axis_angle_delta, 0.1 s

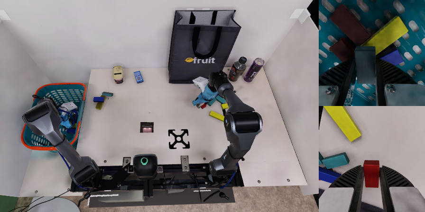R 339 -259 62, 9 5 -100, -49 87 0, 26. L 310 503 -101, 1 1 -100, -70 -71 -2, 26. Camera -158 -3 931, 49 -3 -87, -3 -100 2

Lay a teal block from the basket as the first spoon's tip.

right position: -0.7 7.0 0.6; rotation: 0.05 -0.03 -1.00 19.4; gripper: 0.0
left position: -0.4 -0.6 6.9; rotation: -0.84 0.50 0.22 0.9; gripper: 0.0
